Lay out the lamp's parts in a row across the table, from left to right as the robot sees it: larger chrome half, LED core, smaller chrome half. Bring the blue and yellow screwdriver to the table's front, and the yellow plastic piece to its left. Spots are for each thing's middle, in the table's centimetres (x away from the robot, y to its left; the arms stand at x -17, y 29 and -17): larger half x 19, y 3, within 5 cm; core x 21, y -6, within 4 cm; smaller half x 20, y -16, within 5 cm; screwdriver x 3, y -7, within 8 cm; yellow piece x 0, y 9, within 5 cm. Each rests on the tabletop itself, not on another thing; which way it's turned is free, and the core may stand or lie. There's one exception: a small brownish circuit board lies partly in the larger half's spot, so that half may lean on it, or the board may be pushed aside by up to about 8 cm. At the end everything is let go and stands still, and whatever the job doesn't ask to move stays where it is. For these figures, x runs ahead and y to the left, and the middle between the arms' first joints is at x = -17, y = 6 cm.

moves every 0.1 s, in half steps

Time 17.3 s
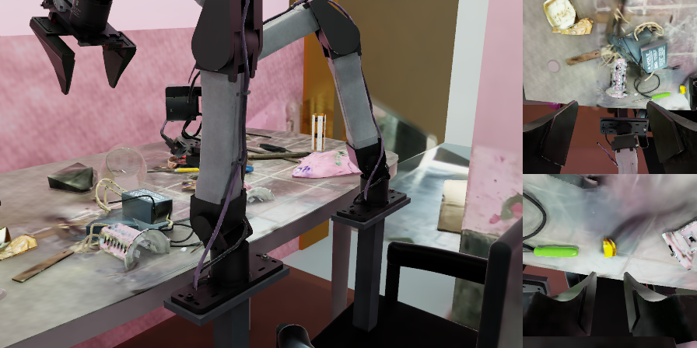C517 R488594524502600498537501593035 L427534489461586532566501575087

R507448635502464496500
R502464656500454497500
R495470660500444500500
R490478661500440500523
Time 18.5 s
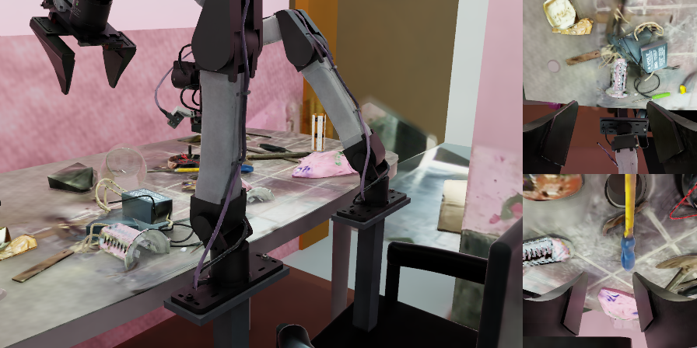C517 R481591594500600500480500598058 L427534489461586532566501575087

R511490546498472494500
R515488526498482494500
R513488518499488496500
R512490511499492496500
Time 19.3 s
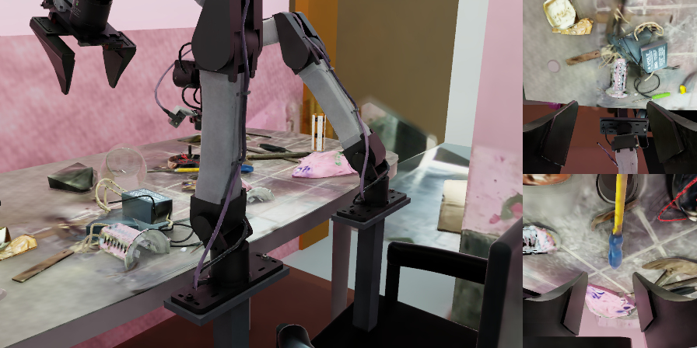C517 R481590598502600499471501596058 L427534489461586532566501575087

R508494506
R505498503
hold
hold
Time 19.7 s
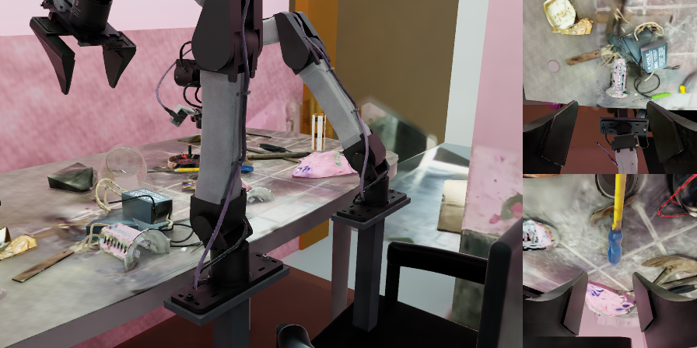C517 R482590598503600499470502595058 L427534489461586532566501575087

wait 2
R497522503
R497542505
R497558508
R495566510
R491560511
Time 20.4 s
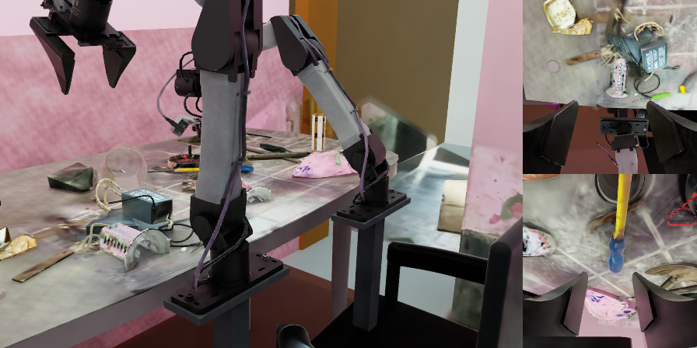C517 R483596598505600497470504595058 L427534489461586532566501575087

R488550511502502506500
R487546509504500507500
R488544511504500504500
R491546508
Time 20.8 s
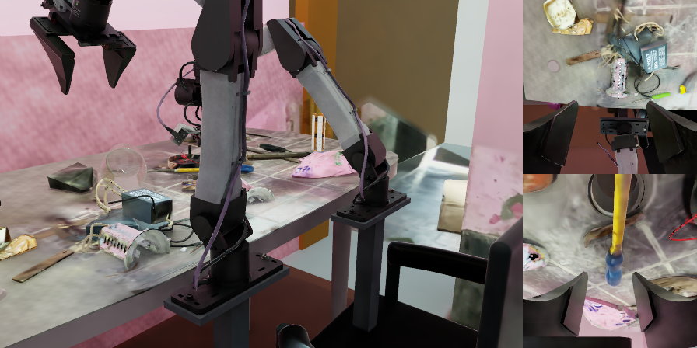C517 R483602599505600498470503595058 L427534489461586532566501575087

R491544508
R494534505
R494522505
R494516505
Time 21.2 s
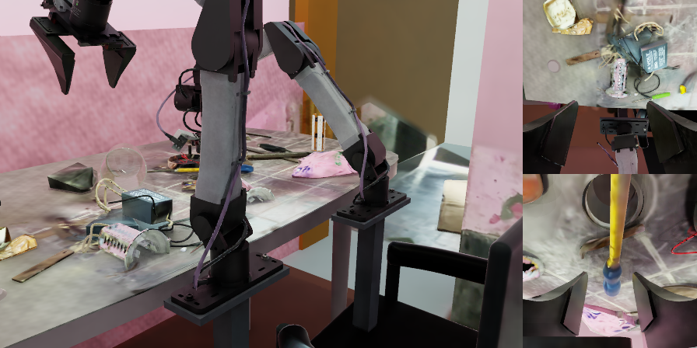C517 R482606599504600498470503595058 L427534489461586532566501575087

R496514504
R497510503
R499506501
hold
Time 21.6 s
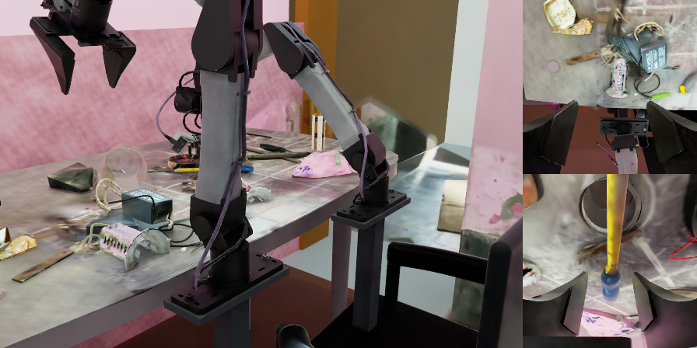C517 R481607600503600499470502595058 L427534489461586532566501575087

hold
hold
hold
R501498499500500500460
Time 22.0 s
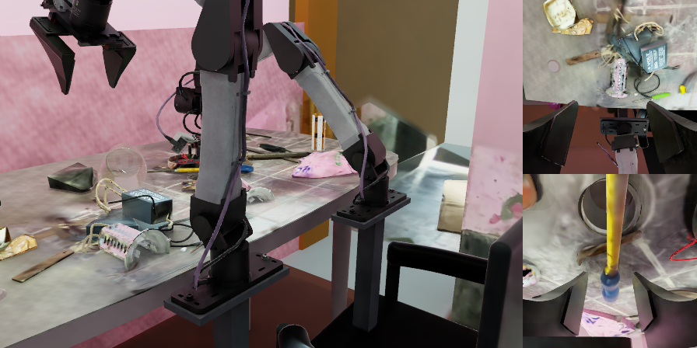C517 R481607600503600499470502595050 L427534489461586532566501575087

R501498499500500500460
R500498500500500500460
R500498500500500500476
R500498500500500500476
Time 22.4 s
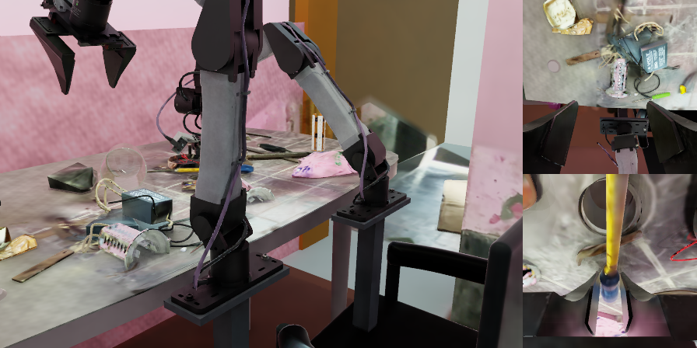C517 R482607600503600499470502595025 L427534489461586532566501575087

R500498500500500500476
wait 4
R506478498
R510458496
R522418491
R532378488
R548352479501494504490
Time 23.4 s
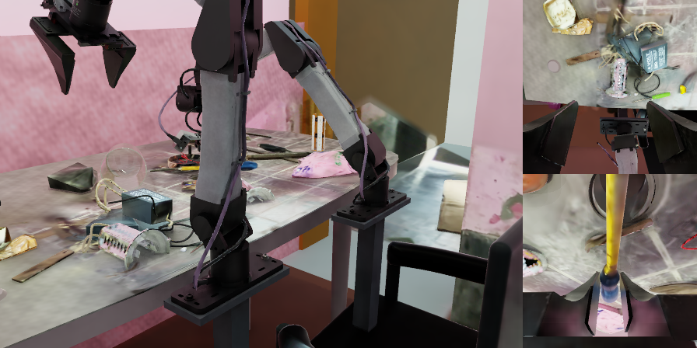C517 R485603598506600497470505595025 L427534489461586532566501575087

R558338472504488507490
R587366450504474507490
R612408427500464500490
R632452410497454497490
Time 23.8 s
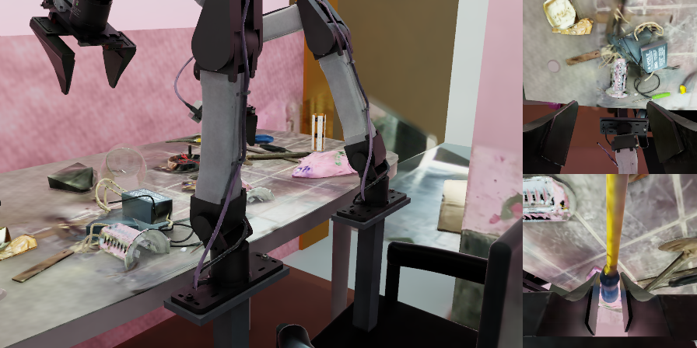C517 R498585592503600499460502592025 L427534489461586532566501575087

R626470413499448499490
R620478415501442504490
R607478419504440510490
R594490422505440512490
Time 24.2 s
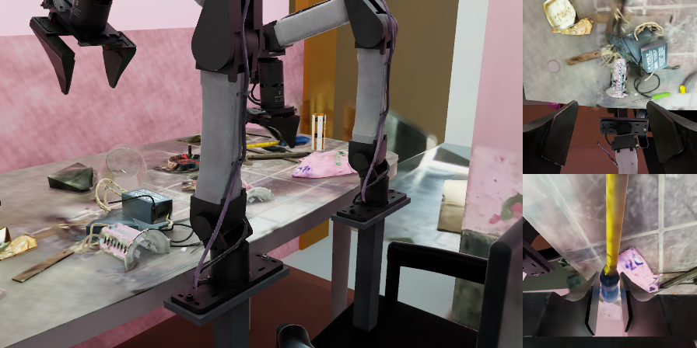C517 R520583578506600498439505579025 L427534489461586532566501575087

R588502427504442510490
R569532442504452507490
R554554455502460506490
R526570475502472506490
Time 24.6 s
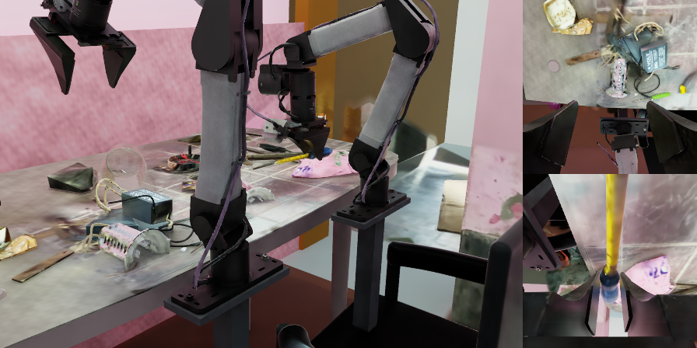C517 R534590568506600498423506564025 L427534489461586532566501575087

R502572490504482507490
R481554503505488512490
R474540507506492513490
R473520508506494513490
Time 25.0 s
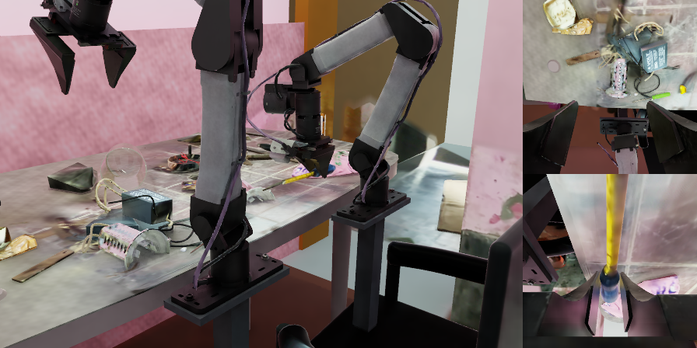C517 R536599567506600498420506560025 L427534489461586532566501575087

R480510504505494509490
R483502502504494507490
R487500501502496506490
R490500498501496504490
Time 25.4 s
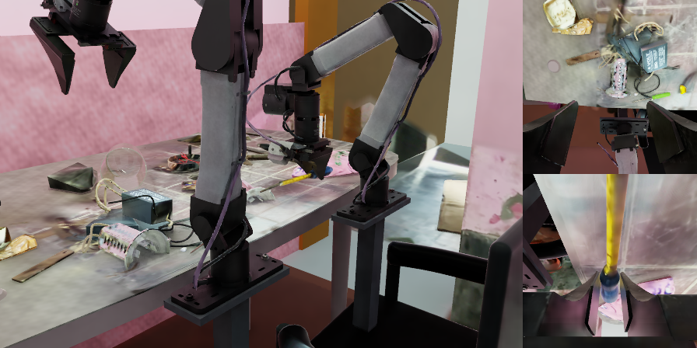C517 R534600568503600500420503560025 L427534489461586532566501575087

R493500498
R495500497
R496498498
R496498498
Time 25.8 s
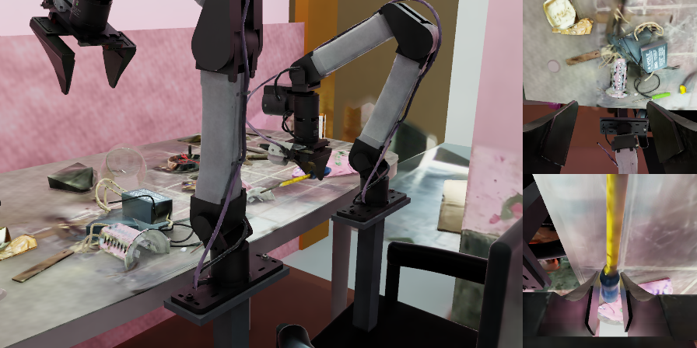C517 R534600568503600500419503559025 L427534489461586532566501575087

hold
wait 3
R499514501
R499530501
R500538500
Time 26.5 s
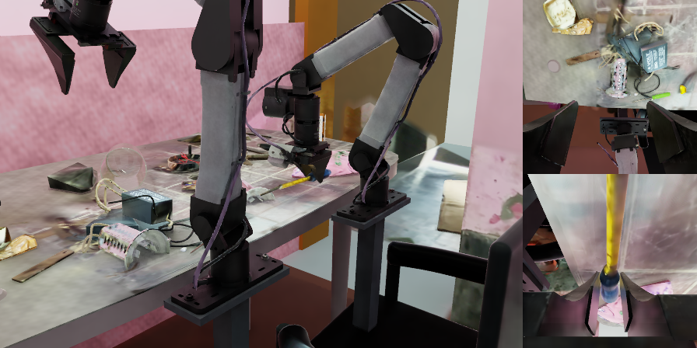C517 R534602568502600500419501558025 L427534489461586532566501575087

R499536501
R496524504
R496516504
R497508503
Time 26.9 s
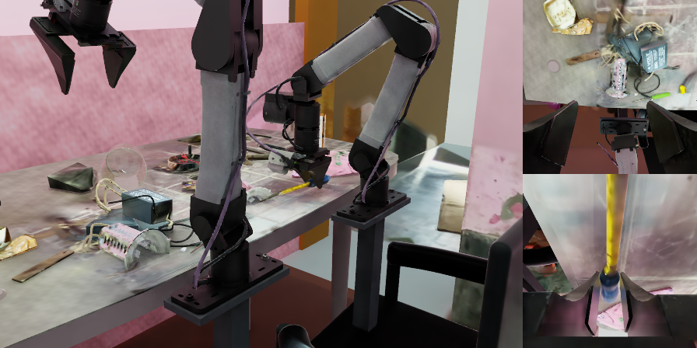C517 R533605568501600501419500558025 L427534489461586532566501575087

R501508501
R504508499
R504508499
R504506499499500496520
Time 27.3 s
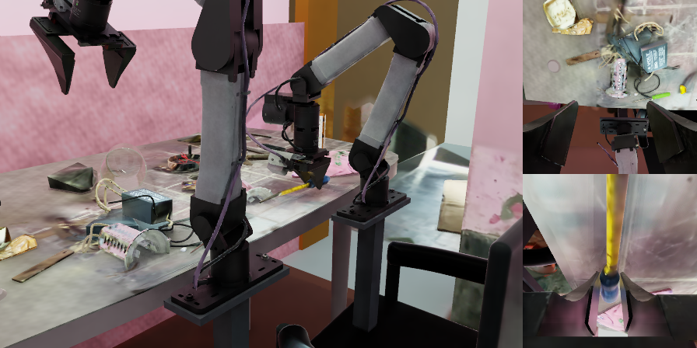C517 R533606568501600501419501558025 L427534489461586532566501575087

R503504500500500497520
R501502499500500500518
hold
hold
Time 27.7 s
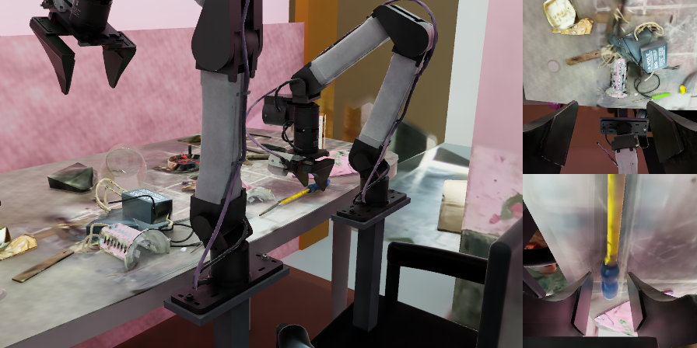C517 R533606568502600500419501558044 L427534489461586532566501575087

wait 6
R500476500
R500452500
R499420501500502500500
R496396501500504500500
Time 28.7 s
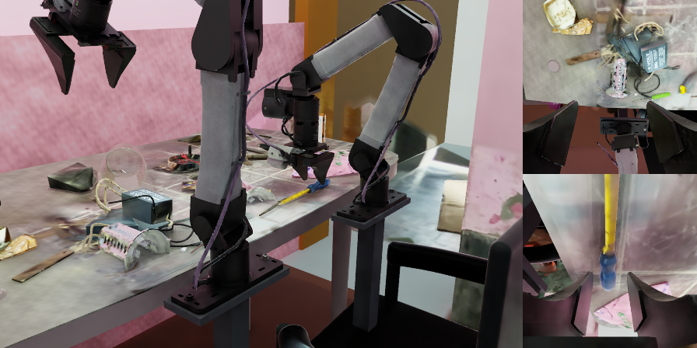C517 R532600569500600501419499558044 L427534489461586532566501575087

R495406497500516497500
R499426490496526493500
R495456486495546491500
R484474488495564491500
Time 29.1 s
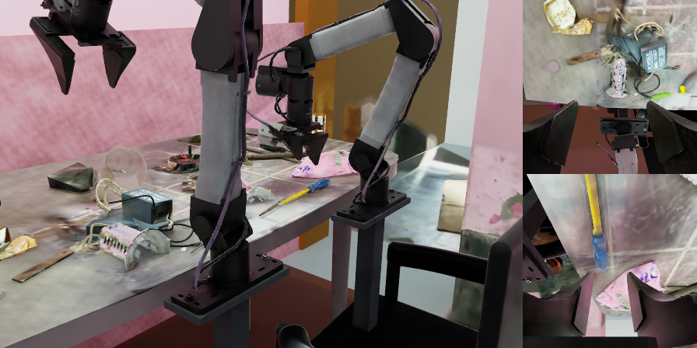C517 R529590568499600502426499567044 L427534489461586532566501575087

R471486488495578494500
R461486489496586496500
R454486493499592499500
R448486493500594500500
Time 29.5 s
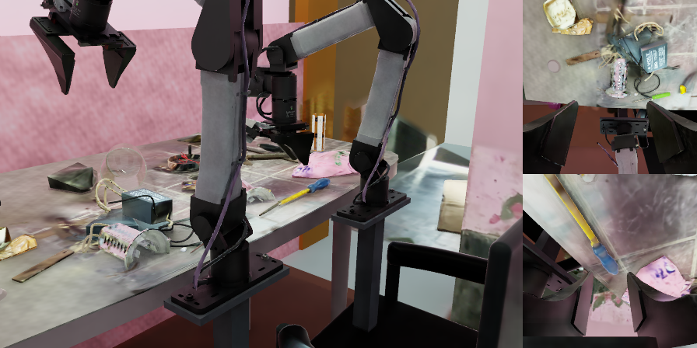C517 R524590566504600499455503589044 L427534489461586532566501575087

R445488492501594501500
R441488494503594503500
R439490495503594503540
R435490496503596503540
